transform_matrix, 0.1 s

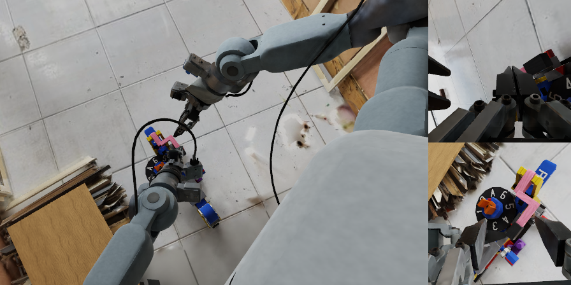R 423 -181 243, 25 53 -81, 40 -82 -41, 52. L 393 -151 190, 35 -63 -69, -40 57 -72, 2. Camera 124 44 1181, 19 -26 -95, -80 -60 0
right matrix: 0.880 0.403 0.250 0.423 0.225 -0.818 0.529 -0.181 0.418 -0.409 -0.811 0.243; gripper: 0.052
left matrix: -0.848 -0.401 0.346 0.393 -0.527 0.569 -0.631 -0.151 0.056 -0.718 -0.694 0.190; gripper: 0.002

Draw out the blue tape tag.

right matrix: 0.945 0.175 0.277 0.462 0.082 -0.944 0.318 -0.166 0.317 -0.278 -0.907 0.245; gripper: 0.053
left matrix: -0.828 -0.431 0.359 0.397 -0.558 0.564 -0.609 -0.148 0.060 -0.704 -0.707 0.163
